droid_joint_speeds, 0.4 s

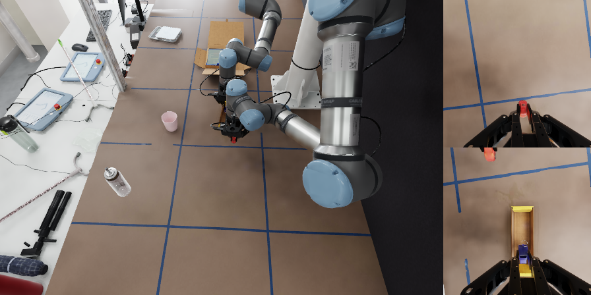R joints 20 -20 57 -84 104 -8, 380 174 48, -1 0 -100, 99 -10 0, 21. L joints -36 -88 -116 -108 -114 -146, 342 403 79, 0 0 -100, 99 -15 0, 20. Camera 372 1111 1020, 2 -57 -82, -100 -3 -1

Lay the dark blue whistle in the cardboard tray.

[0.00, 0.00, 0.00, 0.00, -0.01, 0.00, 0.96, 0.00, 0.00, 0.00, 0.00, 0.00, 0.00, 1.00]
